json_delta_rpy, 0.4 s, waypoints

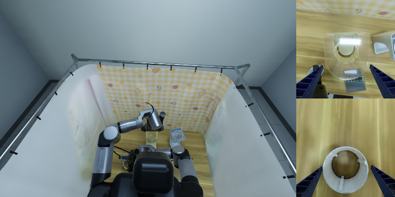R 269 169 54, 0 50 -86, 100 0 0, 102. L 443 -24 318, 26 2 -97, 6 -100 0, 103. Camera -60 -7 1278, 66 2 -75, 4 -100 1

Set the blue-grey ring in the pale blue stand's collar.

{"right": {"position": {"x": 0.0, "y": 0.6, "z": -1.8}, "rotation": {"roll": -0.1, "pitch": 0.0, "yaw": 0.0}, "grip": 1.00}, "left": {"position": {"x": 7.4, "y": 28.1, "z": 42.1}, "rotation": {"roll": -0.2, "pitch": -0.1, "yaw": -0.1}, "grip": 1.00}}
